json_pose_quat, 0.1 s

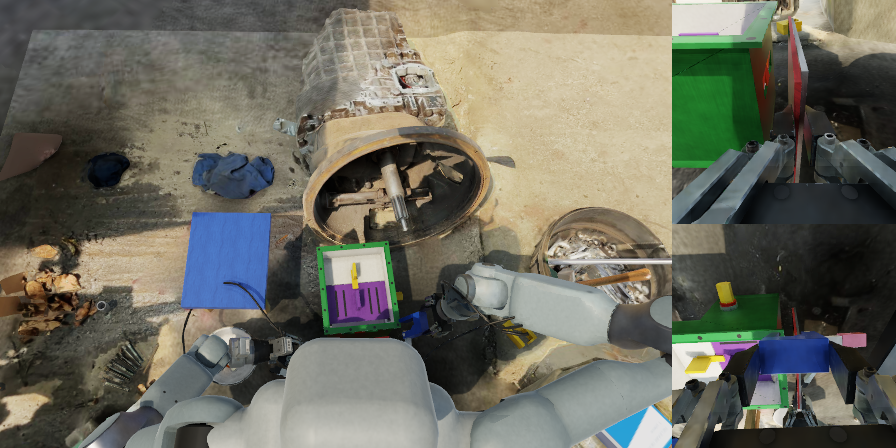R 281 -185 259, -5 30 -95, -99 -12 2, 52. L 238 70 131, 12 -94 -32, -99 -13 0, 8. Camera 7 17 1583, 38 1 -93, 2 -100 -1
{"right": {"position": [0.281, -0.185, 0.259], "rotation": [0.096, -0.739, 0.655, 0.122], "gripper": 0.052}, "left": {"position": [0.238, 0.070, 0.131], "rotation": [0.384, 0.611, -0.536, 0.438], "gripper": 0.008}}

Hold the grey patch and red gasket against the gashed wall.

{"right": {"position": [0.281, -0.186, 0.259], "gripper": 0.011}, "left": {"position": [0.237, 0.069, 0.131], "rotation": [0.385, 0.610, -0.536, 0.438], "gripper": 0.000}}
